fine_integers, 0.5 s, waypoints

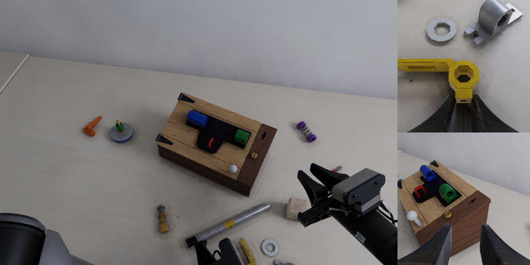R 335 -217 175, 75 62 -24, 64 -77 0, 25. L 159 -114 14, 41 -58 -71, -82 -57 -1, 14. Camera 9 -63 697, 59 12 -80, 20 -98 0
33521,-21681,17457,-20607,-7417,-16117,2512,15944,-11443,1444,23185,-12271,9632,1367

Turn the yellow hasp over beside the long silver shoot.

33507,-21665,17456,-20622,-7424,-16111,2440,15961,-11794,4626,23390,-11430,8949,0
